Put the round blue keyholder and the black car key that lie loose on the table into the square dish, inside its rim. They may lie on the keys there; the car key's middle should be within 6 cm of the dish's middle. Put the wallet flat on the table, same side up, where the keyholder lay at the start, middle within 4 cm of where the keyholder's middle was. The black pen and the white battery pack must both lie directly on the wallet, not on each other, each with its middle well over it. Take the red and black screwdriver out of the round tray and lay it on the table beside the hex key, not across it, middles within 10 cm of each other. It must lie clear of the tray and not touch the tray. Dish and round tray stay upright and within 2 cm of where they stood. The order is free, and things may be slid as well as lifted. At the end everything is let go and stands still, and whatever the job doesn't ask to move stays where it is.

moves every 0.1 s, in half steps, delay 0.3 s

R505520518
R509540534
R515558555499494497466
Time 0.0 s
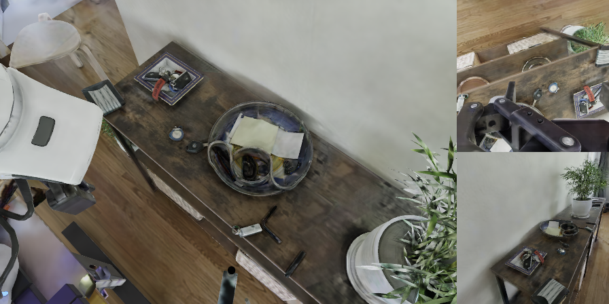C563 R447590292487596525445472579088e344520232

R519570567499488497466
R521568568499486497468
R523570567498476495479
R524570565497468492489
R523564562497466492500
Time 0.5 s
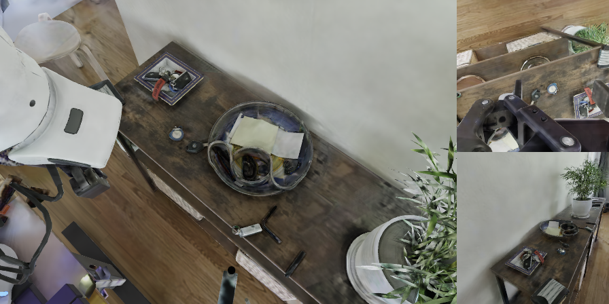C563 R448598299487596524442473577070e348518234

R523566562497464492500
R524568565497464492500
R524566561497464492500
R525568563497464492500
R527568564497462492500
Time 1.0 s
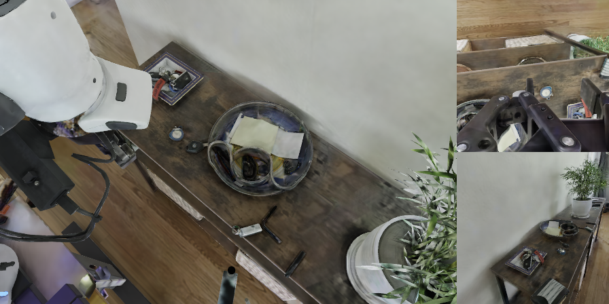C563 R451611310487597518428478566054e359514240

R528562562499464493500
R530564566499464493500
R534564567498462490500
R533560564497464492500
R534564567497462492500
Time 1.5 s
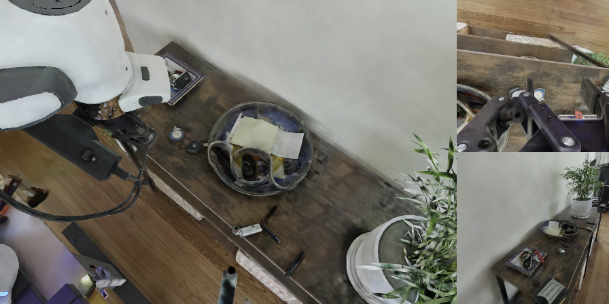C563 R453624321488598513414483549054e370511251

R535566570497462492500
R534562567497464492500
R535566570497464492500
R534568572498462490500
R533564569498464490500
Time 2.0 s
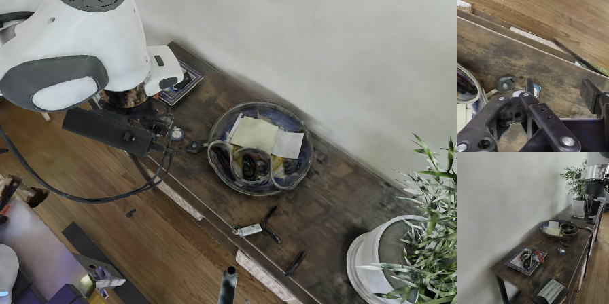C563 R456636331491599508405489528054e379511264

R533568569497462492500
R534570572497462492500
R534566567497464492500
R533566560497466492500
R530562552499470493500
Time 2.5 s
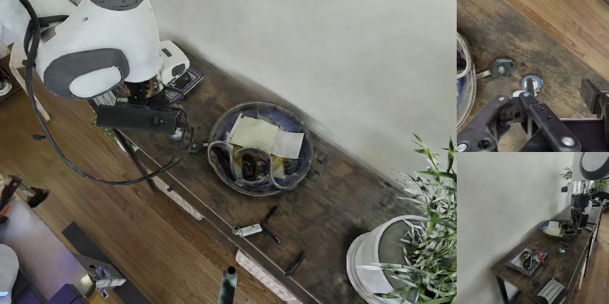C563 R459648342494600503400494507054e387515279

R527554544501474494500
R523544538501478494500
R521532533502482496500
R517526525502486496500
R517520521503490497500
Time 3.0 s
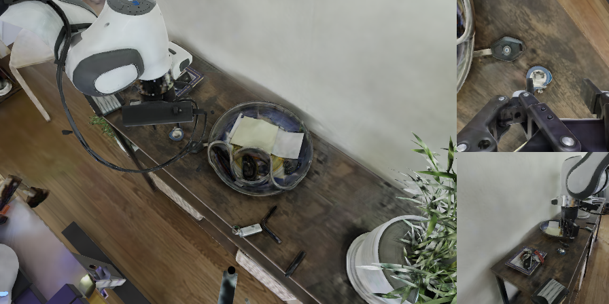C563 R462660350498600499401498488054e392520292

R514520517503494497500
R513518516
R513518516
R513518516
R513514515
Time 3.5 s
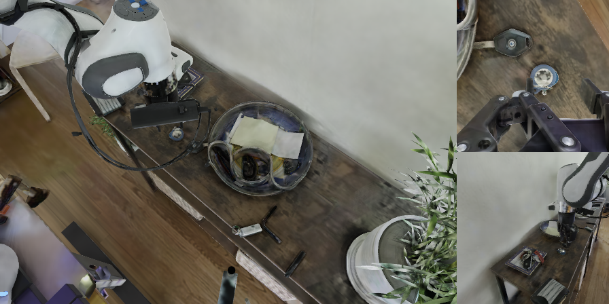C563 R463665352499600498402499482054e394523297

R511508514
R511502514
R511500514
R512498512
R512498512
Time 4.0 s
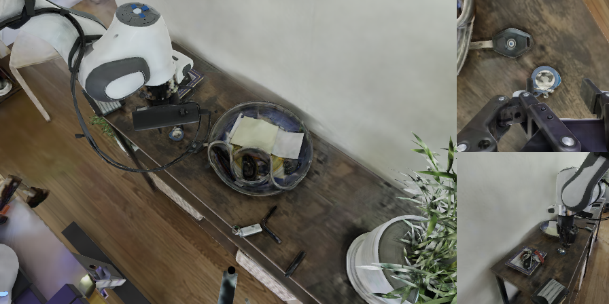C563 R463668352499600498402499481054e395524299

R509500508
R507500505
R503502503
hold
hold
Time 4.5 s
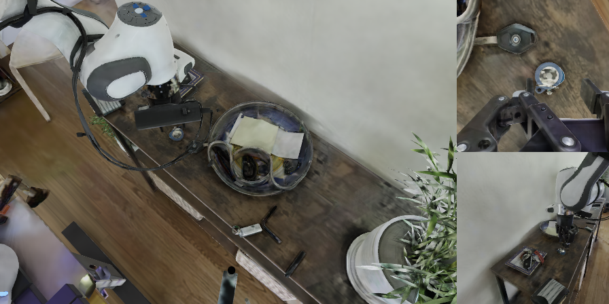C563 R464667354500600500402500481054e396525299

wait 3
R500518500
R501532503500502500500
R501542503
R501544503498504499500
R503540503
R503532503
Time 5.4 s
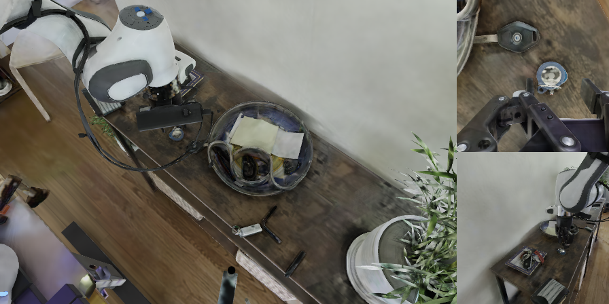C563 R464670354500600500402500481054e397526300

R503526503
R504516502
R504514502
R502516501
R501516503
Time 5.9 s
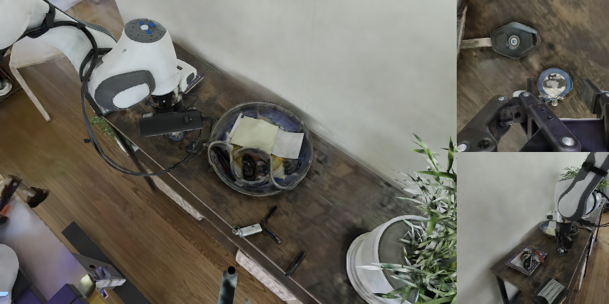C563 R464676354500600499402500482054e399529304

R501512503
R502508501
hold
hold
hold
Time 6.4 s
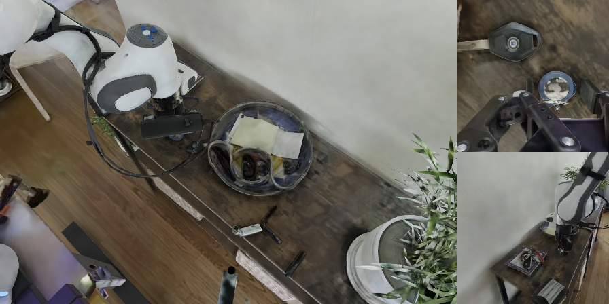C563 R464679355500600499402500483054e400531305

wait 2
R499500502500500500460
R500500500500502500460
R500500500500502500460
R500500500500500500460
R498500499500500500463
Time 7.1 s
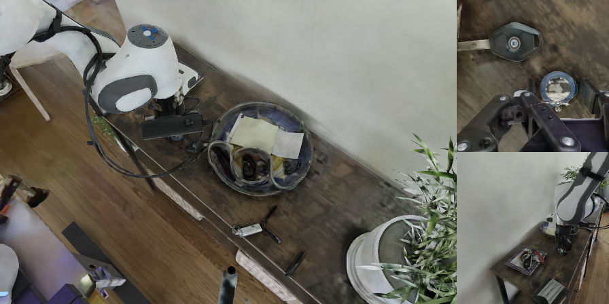C563 R464679355500600500402500483047e400531306

R498500499500500500463
R498500499500500500463
hold
hold
hold
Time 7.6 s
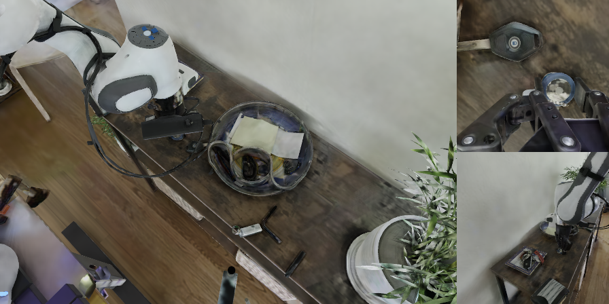C563 R464679355500600500402500483037e400531305

hold
R498474499
R498446499
R496404509500502500490
R492368518
R483376539497504503490
R475400557497506503490
R471430568495508502490
R472464575493508501490
R474482580491508500490
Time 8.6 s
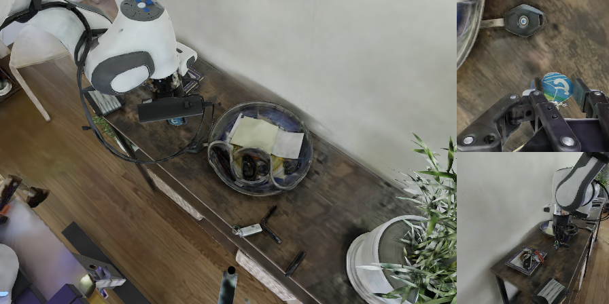C563 R465665361500600503402501482037e396526301

R479494584491508500490
R489500561491506500490
R493502562489506500490
R492502569489508500490
R488498582492508499490
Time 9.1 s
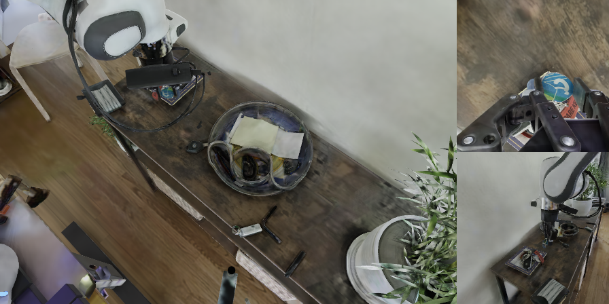C563 R459658377500600504401500485037e393526303

R492498564492506499490
R491498566492506499490
R489500570492508499490
R488498582492508499490
R491498566492508499490
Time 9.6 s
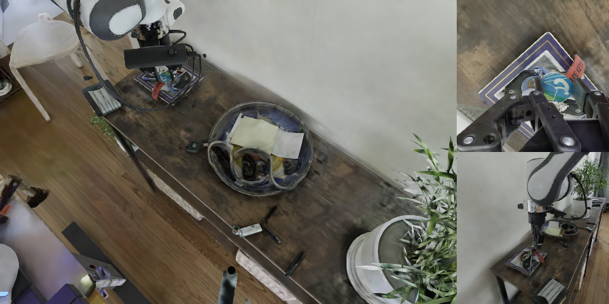C563 R456659390499600504401500486037e393531310

R490510568490506498490
R491522566490508498490
R492526569490508498490
R493524556492506499490
R499530539492506499490
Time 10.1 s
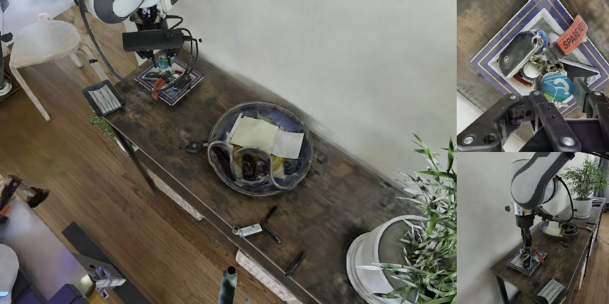C563 R453660403499600504401500488037e394536316

R502532525492506499490
R503530514492506499490
R502526512492506499490
R499528508492506499490
R497532503492504499490
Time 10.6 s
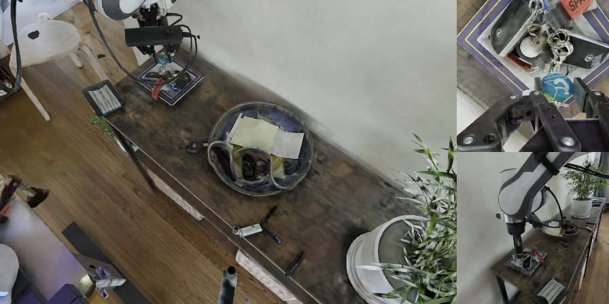C563 R452665412499600503401500489037e395544322

R494536498491504500490
R496540494491504500490
R501536494492506499490
R502522501494506498490
R505508504496506498490
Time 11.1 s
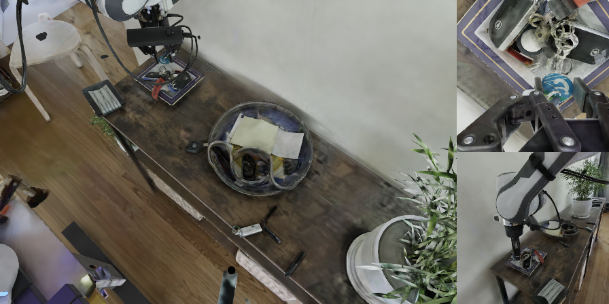C563 R451669414499600502401500489037e395546324

R505502504
R503502503
R504502502
hold
hold
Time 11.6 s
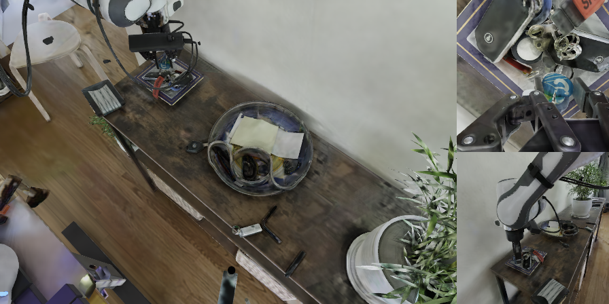C563 R451672413499600501401499490037e396549325

hold
hold
R500498496
R500498496
R500498496
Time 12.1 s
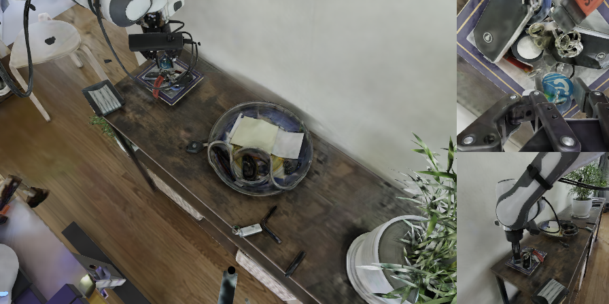C563 R451673414499600501400499492037e396549326

R500498496
hold
hold
hold
R499498497501498498514
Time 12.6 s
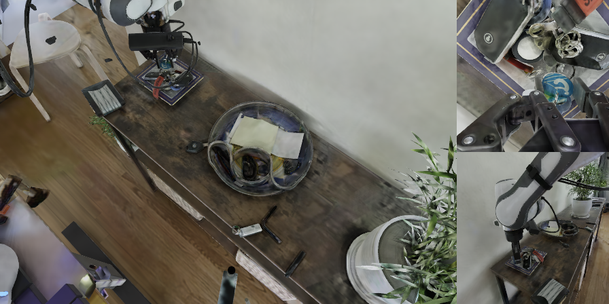C563 R451673414499600500400499492037e396550326

R499498497500500500512
R499498497500500500512
R499498497500500500507
hold
hold
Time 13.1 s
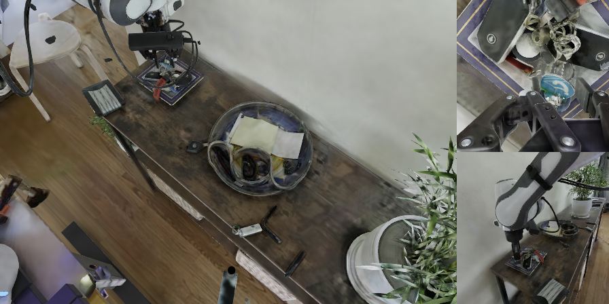C563 R451673414500600499400500492046e396549326

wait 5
R500472496
R502444494
R507424475500510500500
R512414453500518500500
R515430435500532500500
R515450426499542502500
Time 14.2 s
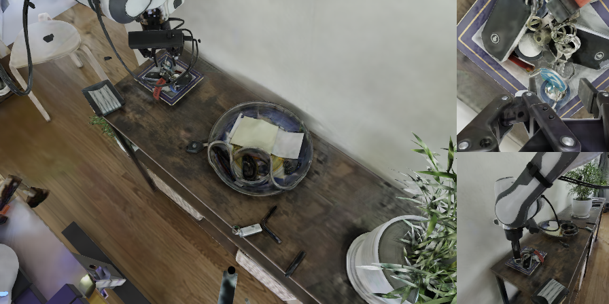C563 R452670414500600500400500492049e395548325

R513472420499550502500
R509486423501554503500
R510492428502554501500
R511494435504556502500
R512494438506556501500
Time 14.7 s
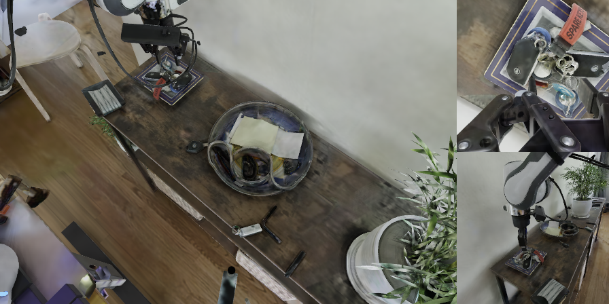C563 R457660403501600498401501515049e394539319

R514494438506556501500
R514494438507556499500
R516494439507556499500
R515494441507556499500
R515494441509556500500
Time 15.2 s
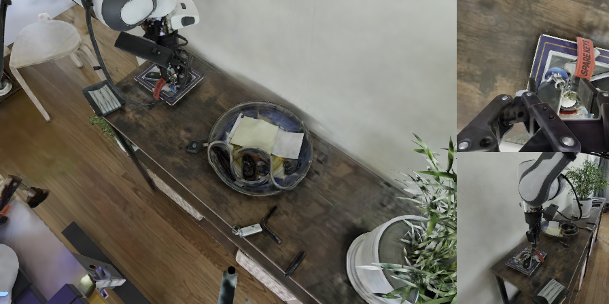C563 R462659388500600496412502548049e393534314

R515494441507556499500
R517492442507556499500
R516492444507556499500
R516492444507556499500
R518494444507556499500
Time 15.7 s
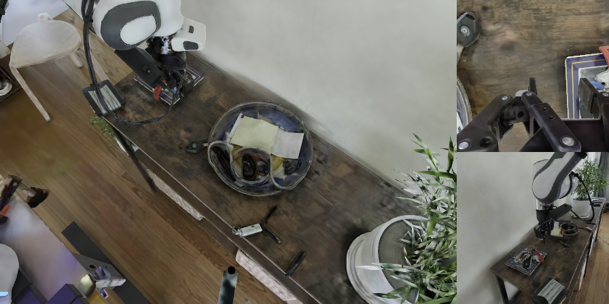C563 R466660375500600496434503575049e393530309

R518494444507556499500
R518494444508556497500
R519494445508556497500
R519496445508556497500
R519498447507556499500
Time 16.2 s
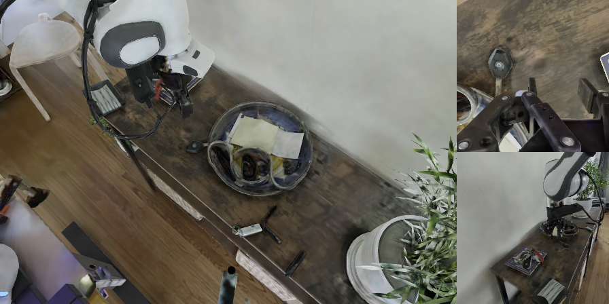C563 R471659362499600496465503594049e393527305

R513498466507540499500
R512502472505536498500
R511506479506534496500
R512508481506532496500
R511508485506526496500
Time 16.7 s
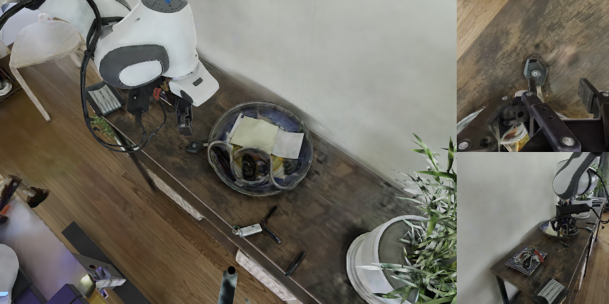C563 R475660350499600497496503600049e393526302

R509510493506518496500
R509512500506512496500
R507514503505508498500
R509518504505506498500
R514520504505506498500
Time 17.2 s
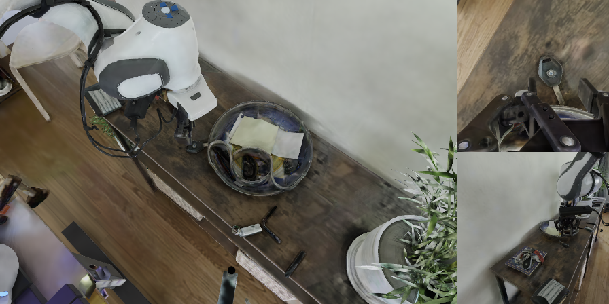C563 R476662345499600497512503599049e393525302

R516524503504506495500
R515520505504504495500
R515516506
R513510510
R512508512
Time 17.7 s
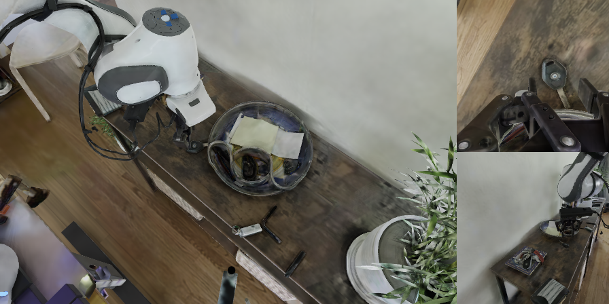C563 R475664344499600498515502599049e394526302

R512506512
R512506512
R511506509
R508506506
R507504503
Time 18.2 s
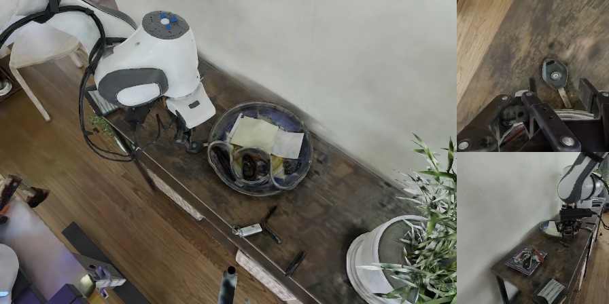C563 R476665344500600499516501599049e394526303

R506500502
R506498502
R504498502
R502498501
hold
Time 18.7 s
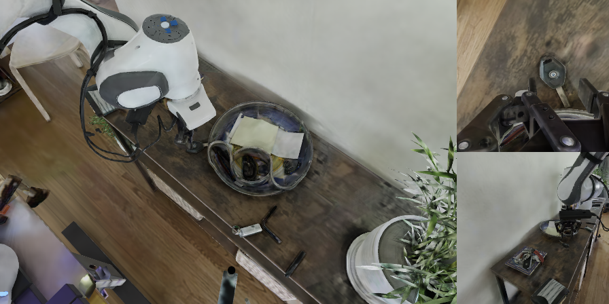C563 R476666345500600500517500599049e395527303

hold
hold
R500522500
R500540500
R502550501
R506552501
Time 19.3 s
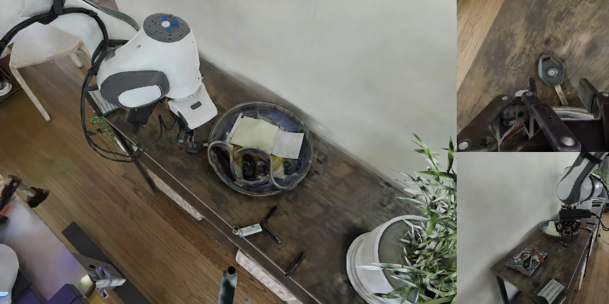C563 R477666345501600500516500599049e395527304

R506544501
R507536503
R507526503
R506518502
R506516502
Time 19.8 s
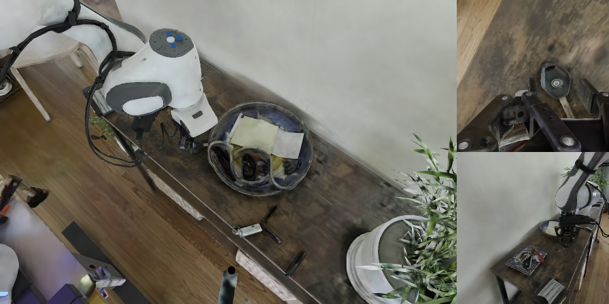C563 R476674345499600500516500599049e397531307

R506516502
R504518502
R504514502
R504510502
R504504502
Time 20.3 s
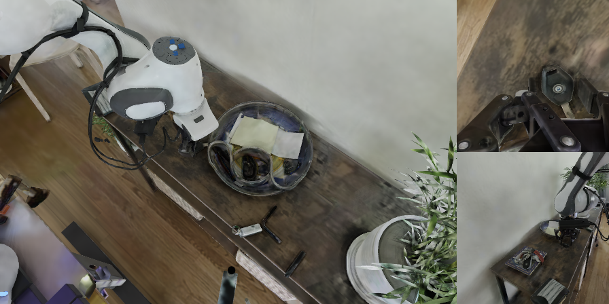C563 R477678345499600500516500599049e399533309

R506500502
R504498502
R504498502
hold
hold
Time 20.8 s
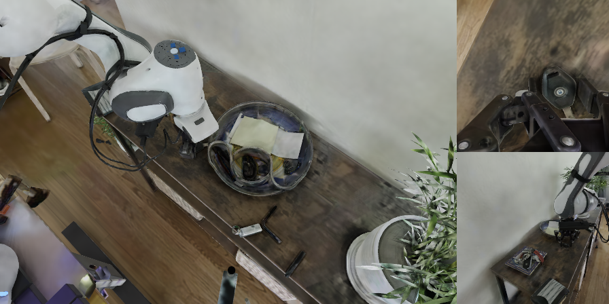C563 R477680345500600500516500599049e400534310

hold
hold
hold
R498500499499500502460
R498500499499500502460
R498500499499500502460
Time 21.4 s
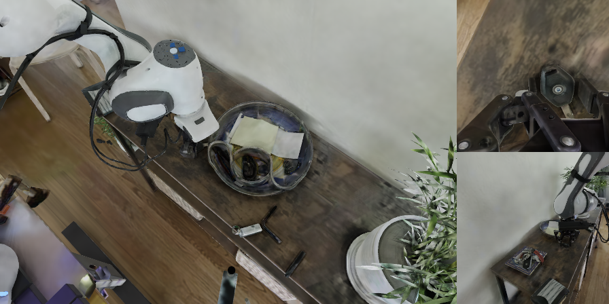C563 R477679345500600500516500599049e400534310

R498500499499500502464
R498500499499500502465
R498500499499500502465
R498500499499500502465
hold
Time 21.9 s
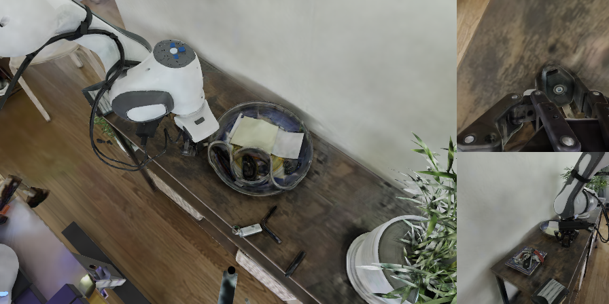C563 R477679345500600500516500599035e400534310

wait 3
R482490512
R466480522
R447450542
R431420557500504500490
R428390571499512497490
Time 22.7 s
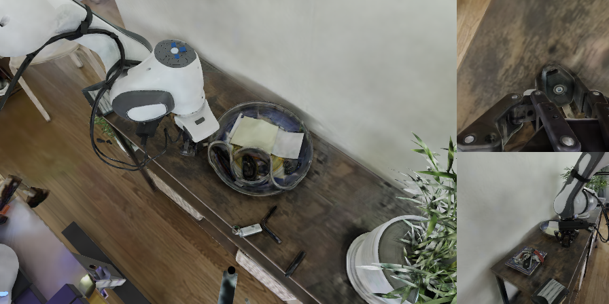C563 R477679346499600500516500599035e399534310

R429374578501516498490
R436398577500518500490
R443428576500518500490
R456454572498516499490
R473476552497514497490
